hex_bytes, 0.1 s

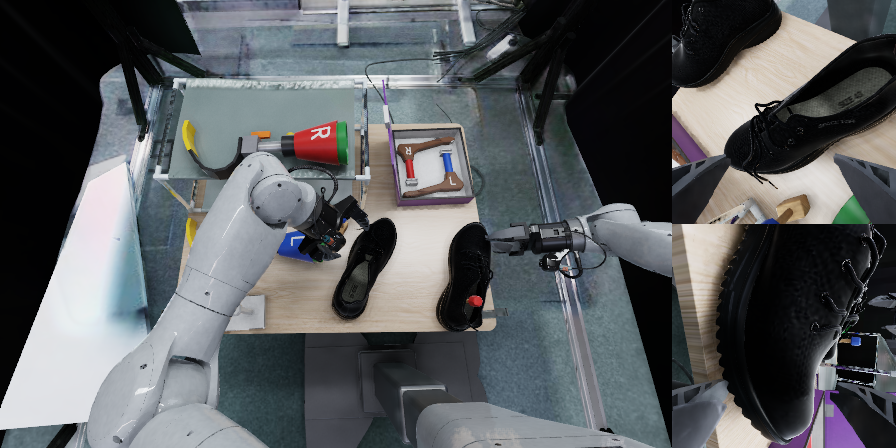R 379 736 205, -91 41 0, -41 -91 7, 78. L 30 647 181, 53 84 -12, -71 36 -61, 77. Camera 792, 0 95 32, 100 0 0

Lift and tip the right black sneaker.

80287876A80080080000082380180D7767EE8BA02C
